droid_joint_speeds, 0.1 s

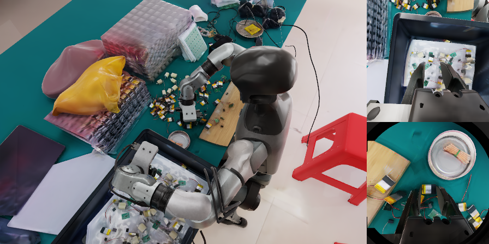R joints -84 -45 91 9 28 5 53, 239 -36 12, -22 41 -89, 88 47 0, 29. L joints -75 92 -63 13 -37 0 -87, 258 231 149, -3 -50 -86, -100 5 0, 30. Camera 62 418 867, 20 -47 -86, -92 -40 0

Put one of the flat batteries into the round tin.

[-0.32, -0.08, -0.20, -0.76, 0.55, 1.11, -0.29, 0.77, 0.00, 0.00, 0.00, 0.00, 0.00, 0.00, 0.00, 0.63]
